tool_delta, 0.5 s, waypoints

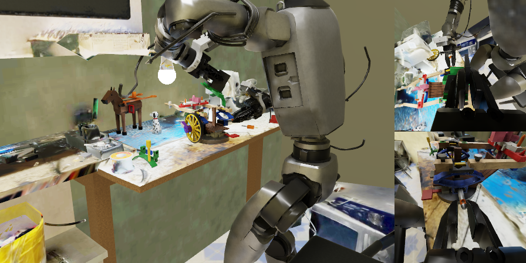R 114 255 973, -83 37 -41, -44 0 90, 13. L 58 109 853, 74 51 45, 40 21 -89, 6. Camera 302, 0 29 96, 100 0 0

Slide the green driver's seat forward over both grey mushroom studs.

R500500500500500500501 L519506526508527485494
